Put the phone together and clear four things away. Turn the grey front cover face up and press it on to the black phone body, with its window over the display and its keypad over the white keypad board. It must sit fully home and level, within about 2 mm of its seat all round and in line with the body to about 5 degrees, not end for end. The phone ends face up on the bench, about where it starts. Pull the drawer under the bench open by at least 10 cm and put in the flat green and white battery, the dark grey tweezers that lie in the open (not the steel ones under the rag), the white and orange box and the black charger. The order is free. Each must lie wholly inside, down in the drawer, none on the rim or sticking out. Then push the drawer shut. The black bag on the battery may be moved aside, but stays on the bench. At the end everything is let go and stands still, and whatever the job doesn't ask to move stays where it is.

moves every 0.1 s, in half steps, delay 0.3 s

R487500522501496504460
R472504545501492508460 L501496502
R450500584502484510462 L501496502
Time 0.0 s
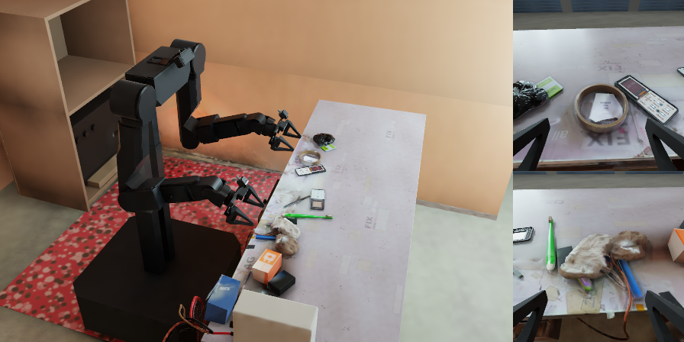C534 R508777597586540468465501406099e395784627 L548773705588536468466501406099e441784754

R434506616503478514482
R450516631504476516500
R474522633504476516500
R513540627506476515500
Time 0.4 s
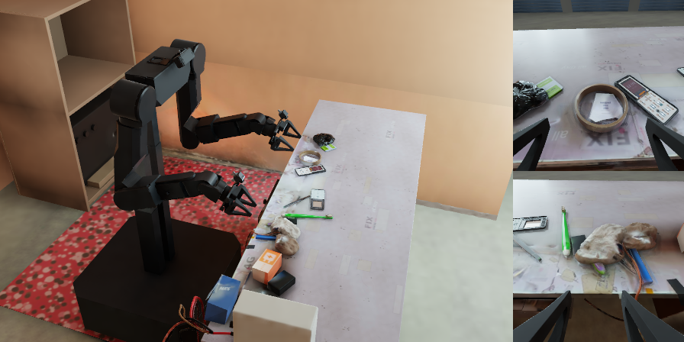C534 R502777606585545474471499404048e390783629 L548773705588536468466501406100e441784754

R531558621506478515500
R543572612506478517500
R546578607505478519500e554510508
R540552575502486512500e550508490
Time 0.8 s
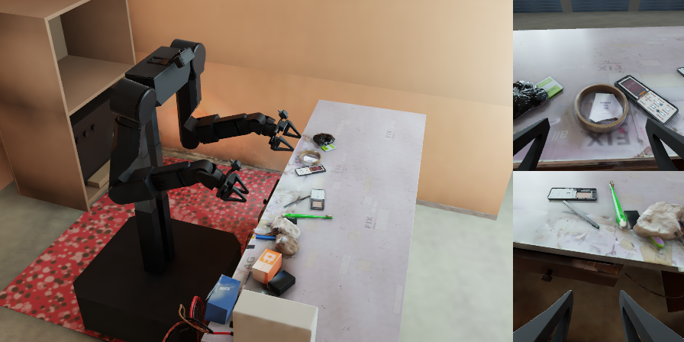C534 R499782630583554488487498401046e386783637 L548773705588536468466501406100e441784754

R529536551501490508500
R512524521498494507500
R508512510
R508502504
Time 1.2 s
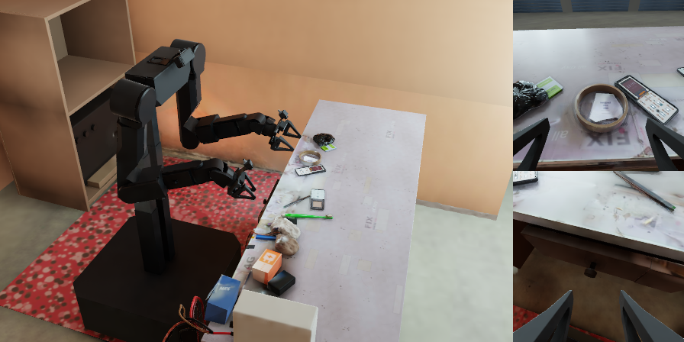C534 R506793647579562500499501400046e393785639 L548773705588536468466501406100e441784754

R508502504
R508502504
R508502504
R505502502
R501502504
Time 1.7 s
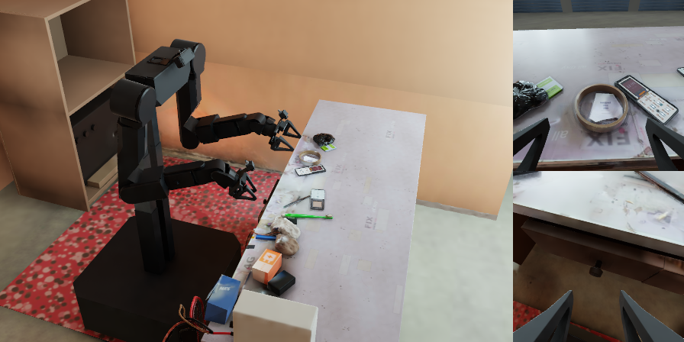C534 R507795649577563501500501400046e394785639 L548773705588536468466501406100e441784754

hold
hold
hold
hold
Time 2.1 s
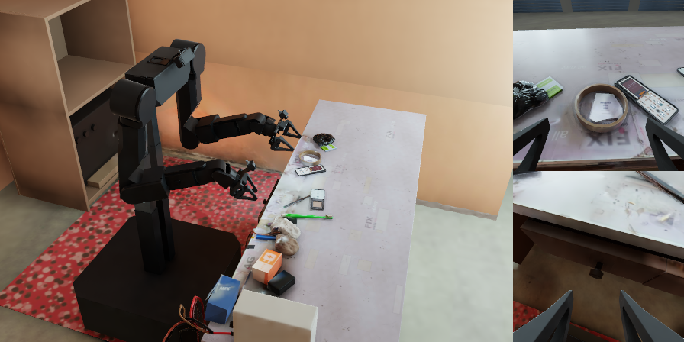C534 R507795649577564501501500400046e395785639 L548773705588536468466501406100e441784754

hold
R508506499
R515514499
R525524499
R532530499
R532532499e532500476
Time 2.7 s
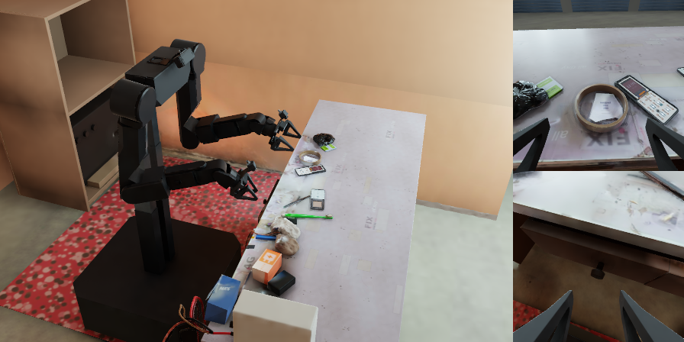C534 R508796649577564501501500400046e396785639 L548773705588536468466501406100e441784754

R528530496e529500470
R517522500
R507520489
R498514488
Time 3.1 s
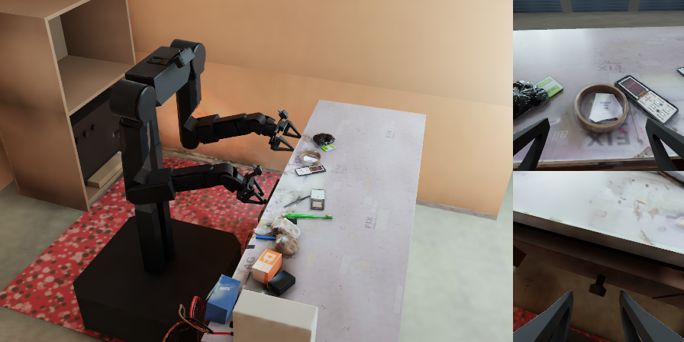C534 R514800650577563501500501400046e401785638 L548773705588536468466501406100e441784754

R498508488
R498504488
R496504489
R496504489
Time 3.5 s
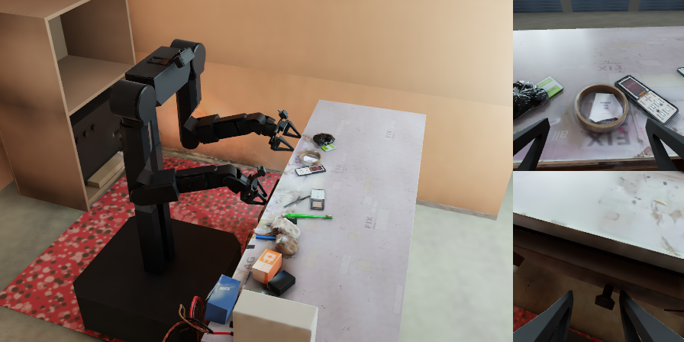C534 R516802651577564501501501400046e404785637 L548773705588536468466501406100e441784754

R496504489
R498502490
R498500494
R499500498
hold
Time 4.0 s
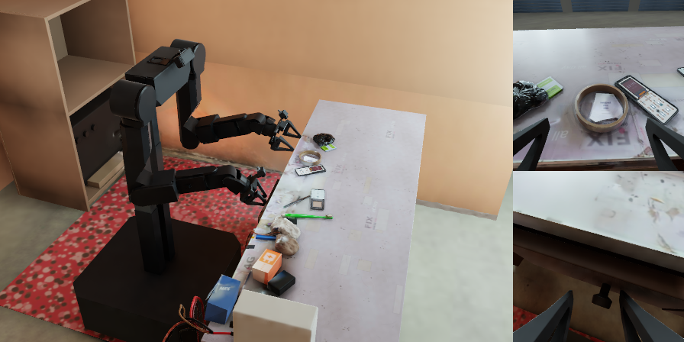C534 R516803650577564501501501400046e403785636 L548773705588536468466501406100e441784754

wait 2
R499500498500500500460
R500500500500500500460
R500500500500502500467
R501500504500500500481
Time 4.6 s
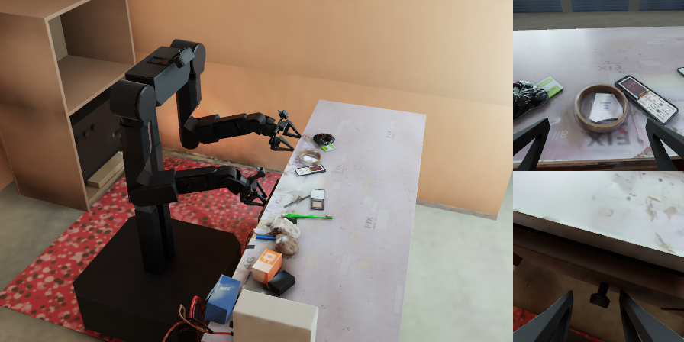C534 R516803650577564501501500400040e403785636 L548773705588536468466501406100e441784754

R500500504500500500481
R500500504500500500481
R500500506
R500500504
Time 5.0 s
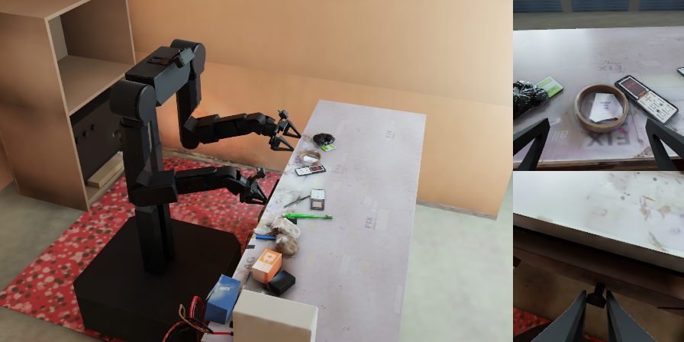C534 R516803649577564500500500400020e401785636 L548773705588536468466501406100e441784754

R489500506
R477502508
R451500518
R419502530e424494502
R390500543e396488506
R376500546
R368500546
R366500547
R372500545
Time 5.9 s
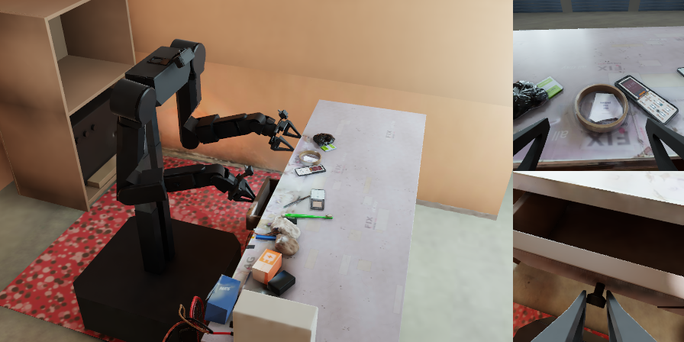C534 R503803653577563499498500400020e390784637 L548773705588536468466501406100e441784754

R377502543
R407502532
R434502524
R468500512
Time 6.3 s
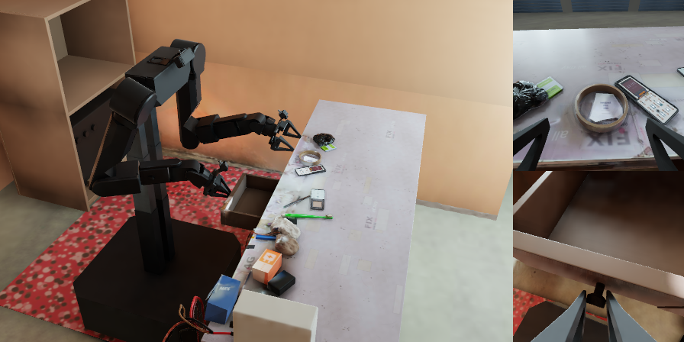C534 R480803661578563499498500400020e369778641 L548773705588536468466501406100e441784754

R480500509
R486500507
R486500507
R486500507
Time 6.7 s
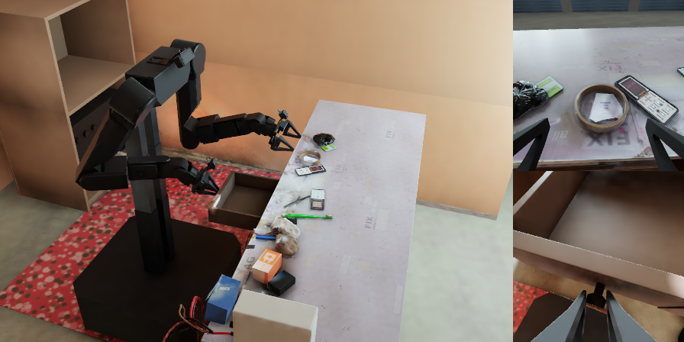C534 R471803664578563499498500400020e359773642 L548773705588536468466501406100e441784754

R486500507
R489500506
R493500505
R497500503
hold
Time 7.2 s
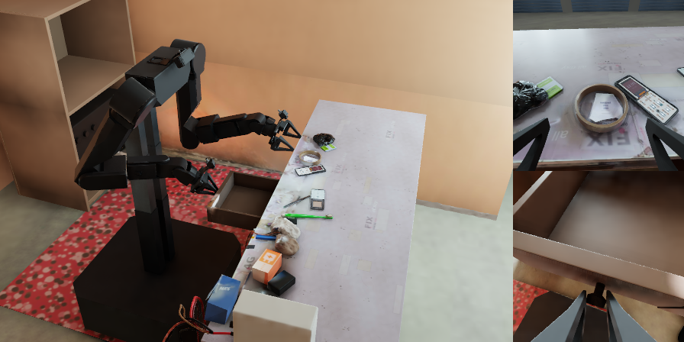C534 R470803664577563499499500400020e358772642 L548773705588536468466501406100e441784754

hold
hold
R499500503502498499523 L500500500500500500481
R501500502502498499523 L502500499500500500481
R500500500500500500520 L500500500500500500490
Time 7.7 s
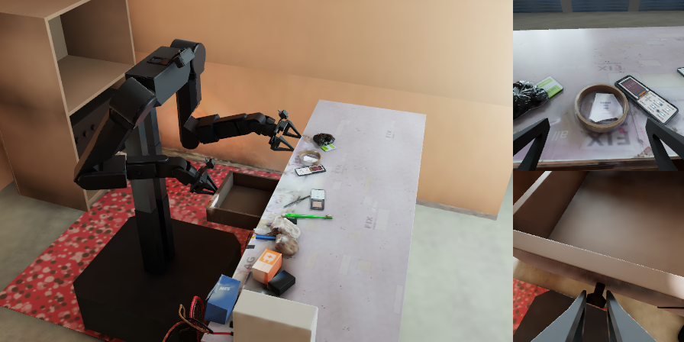C534 R469803664577564499499500400020e358772642 L548773705588536468466501406100e441784754

R505498490
R505498492
R505498492
R506498493
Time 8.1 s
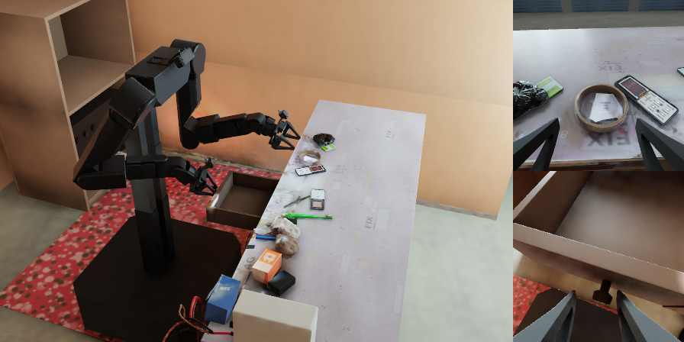C534 R468803666577564501501501400041e357772642 L548773705588536468466501406079e442784755

R505484496 L502480506507510508500
R504470494 L505458513515520518500
R509430495499496498500 L545432535528534519500
R513402495497492499500 L581420558536542523500
R534366489499484498500 L615446571543542525500
R554348484499478498500 L627484568543540531500
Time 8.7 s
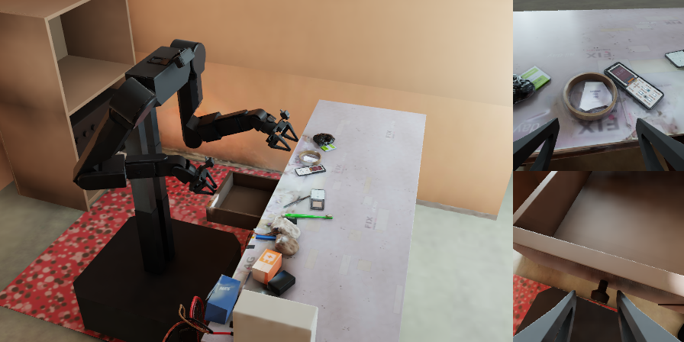C534 R468801665575566501501501400041e359772641 L545772703576551459454498411079e448781758

R606366459498476490500 L629514568544540539500
R631406444497476492500 L629520568545540541500e667332554
R647452418489482498500 L609548564537526536500e625354537
R645480419488482502500 L585578569534516528500
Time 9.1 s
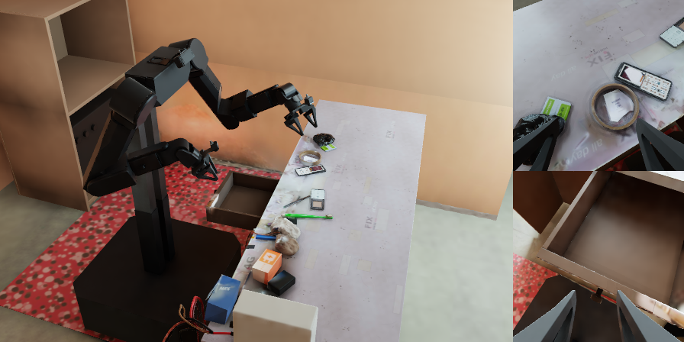C534 R472781664568572512515502401041e371777637 L562762710547573451425505434079e483765774

R639502419489482510500 L543580552520502520500
R642500418490482512500 L513570536509494514500e509474514
R644498415490482512500e643432384 L502534516e503476520
R644498415491484512500e633414385 L500518528510500503500
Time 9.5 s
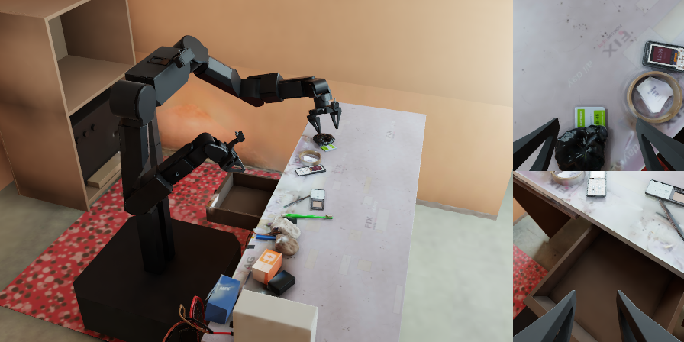C534 R497769655566571524534501406041e406782619 L580768716523589459412502453079e506742777

R640506412488482513500 L507502536506496500500
R638508424491482516500 L510496533504494499500
R609540437495488515500 L508496527e505470524
R579568448496494512500e551438460 L508496527e505466526
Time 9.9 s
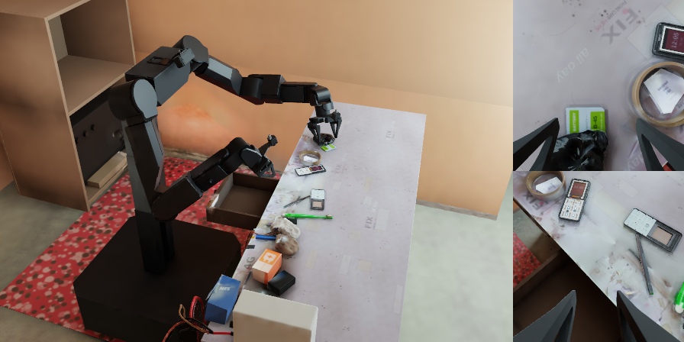C534 R523766642558575532549499413041e432770600 L579776716518590461411498454079e507740778

R529582470498498511500e515468471 L507498530510500498500
R505572473493502511500 L507494506
R503528484497502503500 L503498497
R501514491
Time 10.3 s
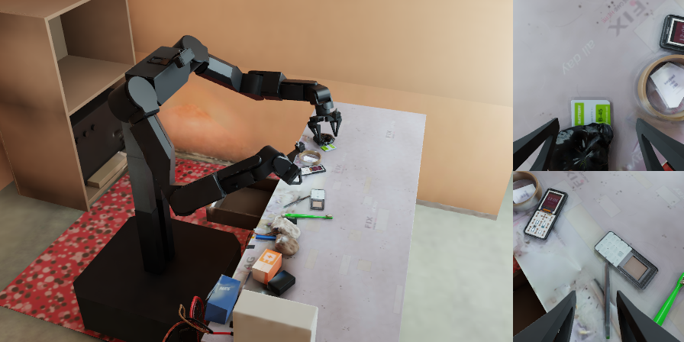C534 R542771635551578536558500418041e448758592 L580776719519591463412499453079e507737781

R501508491
R501508491
R502508493
R501508491
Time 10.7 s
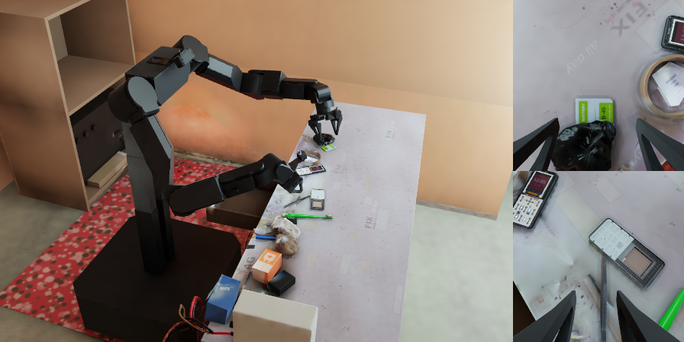C534 R543776633550579535557501418041e447756591 L580775719520591463412500453079e507736781

R500506494
R500504496
R499502496
R499502496
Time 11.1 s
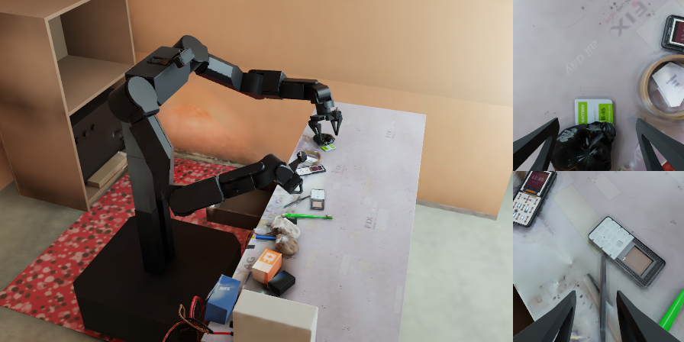C534 R543777633549580535557501418041e447756590 L580775719520591463412500453079e508736781

hold
hold
hold
hold
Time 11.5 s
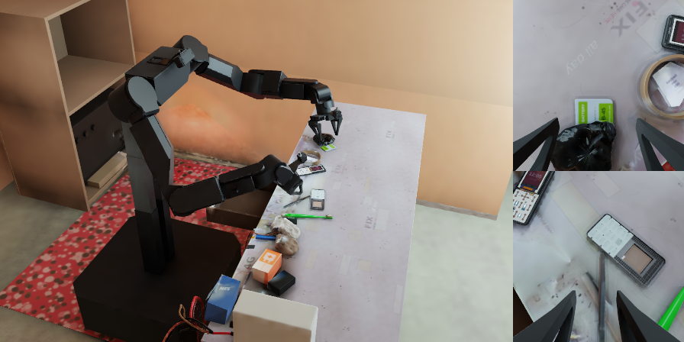C534 R543777632549580535557500418041e447756590 L580775719520591463412500453079e508736781

hold
L500508500
L502516499
R501508497500502500500 L504530500
R500516496 L504542499
R501526491501504502500 L502546493
R500536489 L497544486
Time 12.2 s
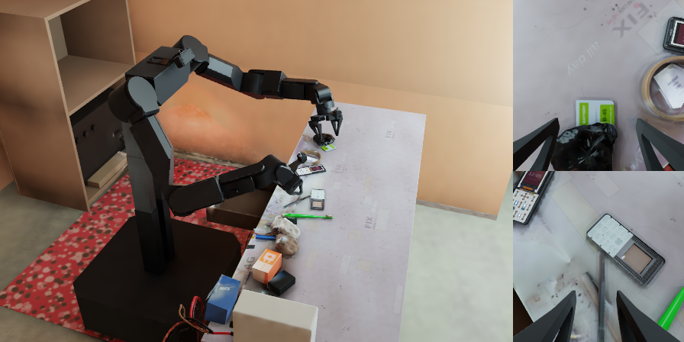C534 R543777632549580534557500418041e447756590 L581776720520590462412500452079e508736781

R495540493 L492542477
R492540496 L489540476
R491534499 L486536473
R494528500 L485534471
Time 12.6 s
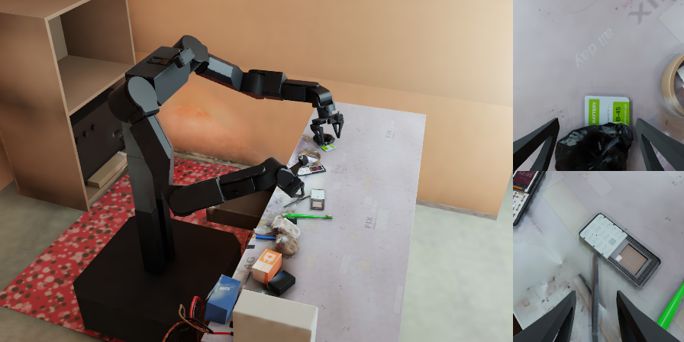C534 R545780631551579533556499417041e447756590 L584781723522591464413501450079e508736781

R492526501 L484532468497504503500
R492526501 L481536466497504503500
R491524503 L479538465498506505500
R492522503 L477540466498506507500e501514485
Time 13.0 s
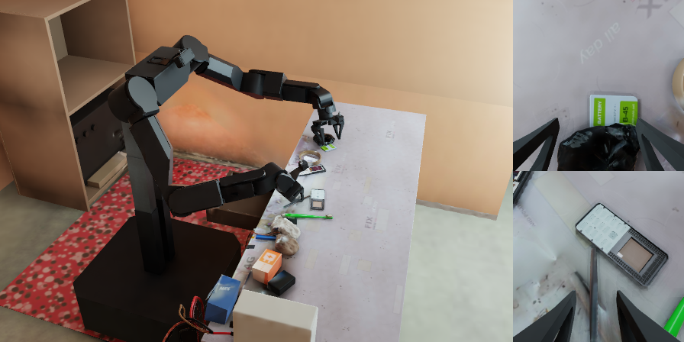C534 R544784630551580533555500417041e446757591 L585783724523590464414502450079e508736781

R492518503 L479534465498506505500
R494516502 L480532469500506506500
R494512502 L483524472
R494512502 L485522471
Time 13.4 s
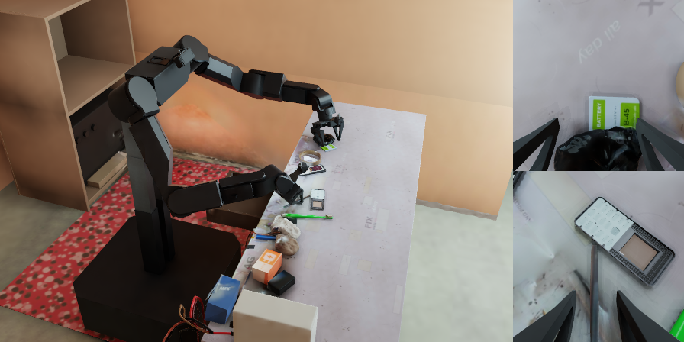C534 R544786630550580533555500417041e446758591 L584785723523590463413502450079e508736781

R494510502 L485522471
R494510502 L485522471
R494508502 L483524472
R496504501 L485520471
R498504501 L485520471
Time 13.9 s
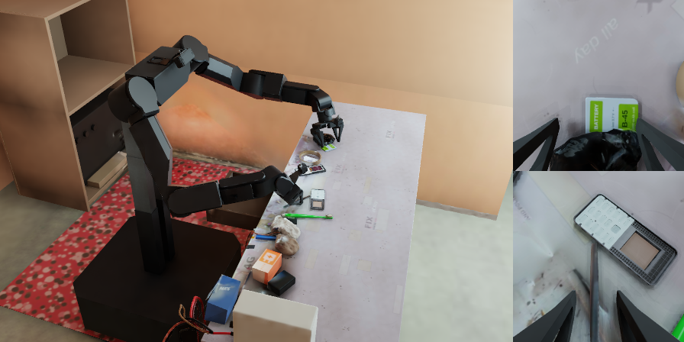C534 R544787630550580533555500417041e446758591 L584786723523590464413502451079e508736781

L485520471
R498504501 L487514471
R498504501 L489506470
R498504501 L493490469
R498504501 L498474465
R498504501 L496446467
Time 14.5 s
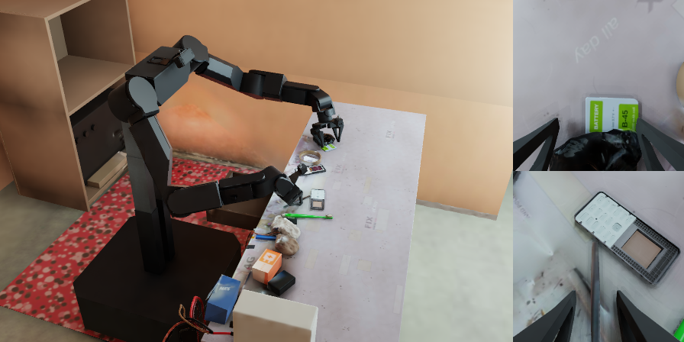C534 R544787630550580533555500417041e446758591 L584786723522591464413502450080e508736781

R498502501 L498412467494504496500
R498504501 L502410470495506491500
L505424483495504491500
R498502501 L506456493495502493500
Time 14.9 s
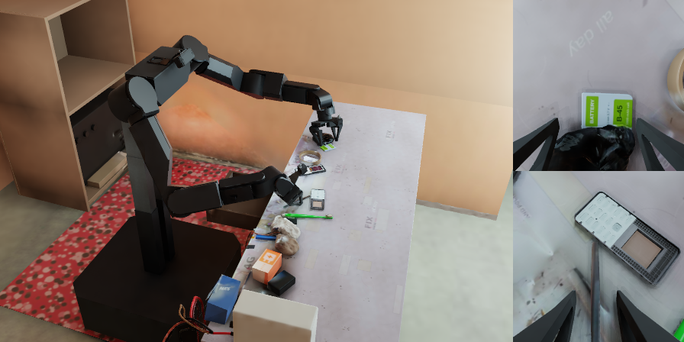C534 R544787630550580533555500417041e445758591 L582783723517593466413498450080e508735781

R498502501 L507474502498500494500e502486510
L507480506e502486510
L505478509
L507480514
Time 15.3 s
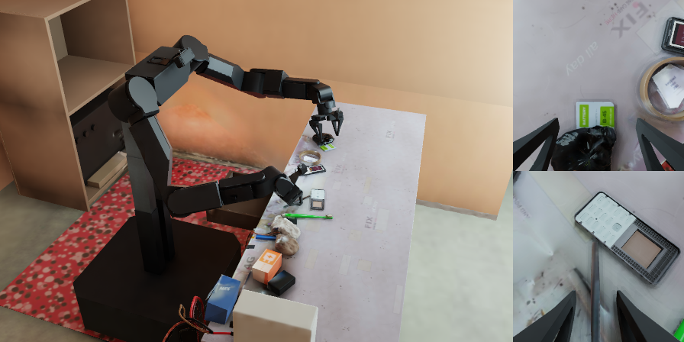C534 R544787630550580533555500417041e445758591 L581775718518591463412498452080e509734780

L508480516
L507484514
L505488507
L500494500
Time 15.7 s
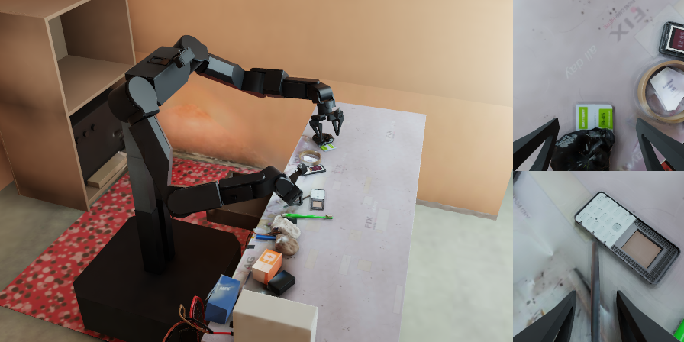C534 R544787630550580533555500417041e445758591 L581774718518591463412498452080e509733780

hold
hold
hold
hold
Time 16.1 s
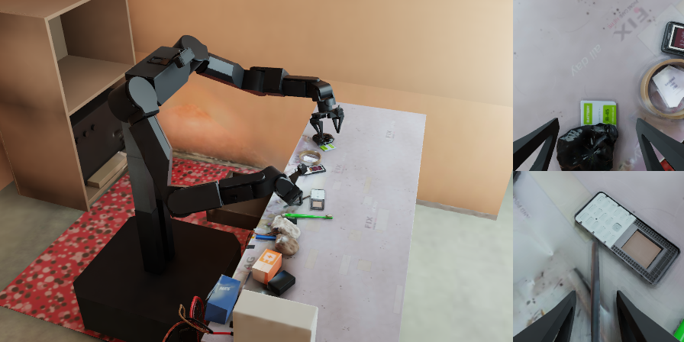C534 R544787630550580533555500417041e445758591 L582773719519591464412500452080e509732781

L501508502
L499516503
L496532506
L493548509503502501500
L491556510
L486568514505500507500
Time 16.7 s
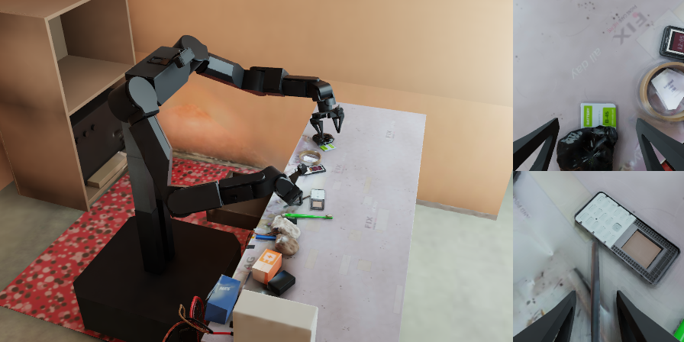C534 R544787630550580533555500417041e445758591 L582772718521590462412500452080e509732782

L484566510503500508500e496510500
L487560505503500508500
L488552507505500507500
L490546508504498505500
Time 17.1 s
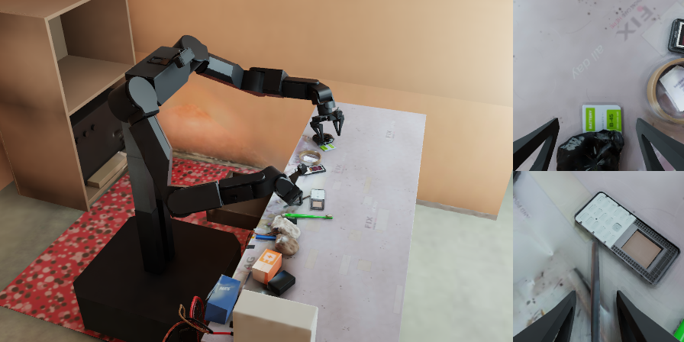C534 R544787630550580533555500417041e445758591 L583777719522589461411501453080e509733782

L486544503
L483544500504500505500
L485542499504500505500
L484538497502502506500
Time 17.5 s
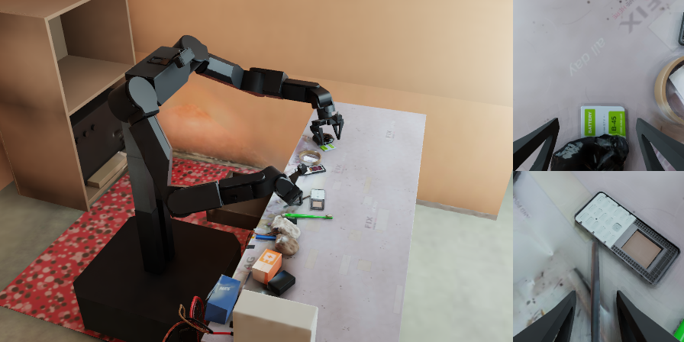C534 R544787630550580533555500417041e445758591 L583781720522589461412501453080e509733782

L485536495502502506500
L486536497502500506500
L485532495502500506500
L485532493502500506500
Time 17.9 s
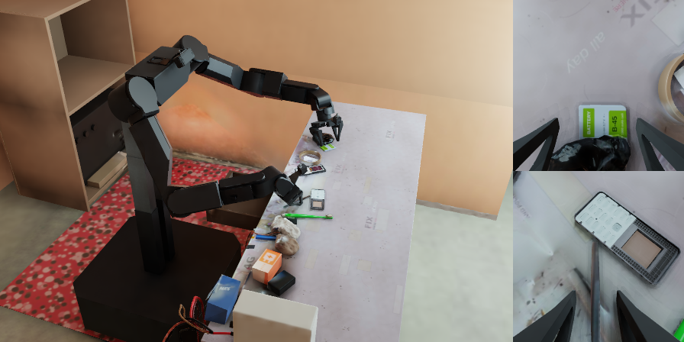C534 R544787630550580533555500417041e445758591 L583783720522589461412501453080e508734782

L485530493502502506500
L485528493504502505500
L488524491
L491512488
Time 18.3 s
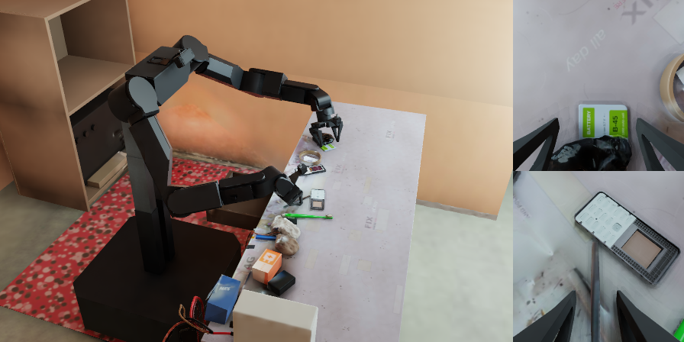C534 R544787630550580533555500417041e445758591 L582784721522590461412501453080e508734782

L497506491
L497504491
L497504491
L497504491
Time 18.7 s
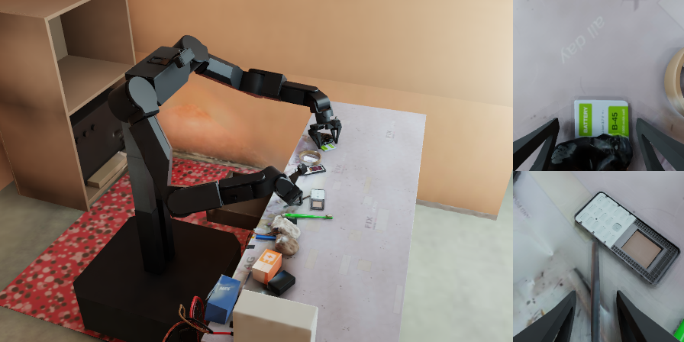C534 R544787630550580533555500417041e445758591 L581787722521591463412501453080e508735782

L497502491
L498502490
L498500490
L498500490
L499500492
hold
R499502503
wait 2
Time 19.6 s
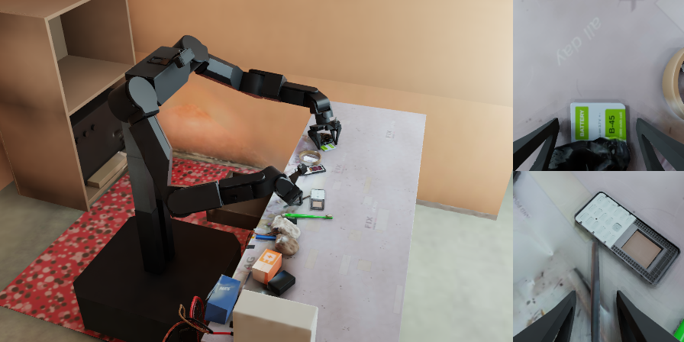C534 R544787630550580533555500417041e445758591 L581787721520590463412501453080e508735781

L500502500
L500504500
L500508500
L500500500
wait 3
R499502503500502500460 L499500498500500500460
R499502503500502500460 L502500499500500500460
R498502505500500500473 L500500500500500500460
